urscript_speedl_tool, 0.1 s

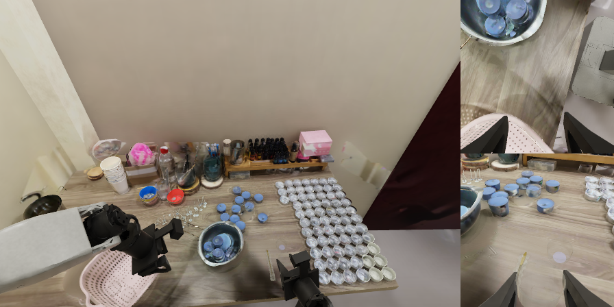R 151 687 313, -29 36 89, 95 -2 32, 40. L -185 600 279, 38 92 8, 33 -6 -94, 50. Base. Camera 748, -1 64 76, 100 2 0

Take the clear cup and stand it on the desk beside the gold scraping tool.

speedl(in_tool([-0.119, 0.019, 0.086, -0.02, -0.16, 0.02]), a=5) # right
rq_move(149) # right
speedl(in_tool([-0.002, 0.006, 0.013, -0.06, -0.08, 0.32]), a=5) # left
rq_move(109) # left
set_base([0.000, 0.000, 0.00])
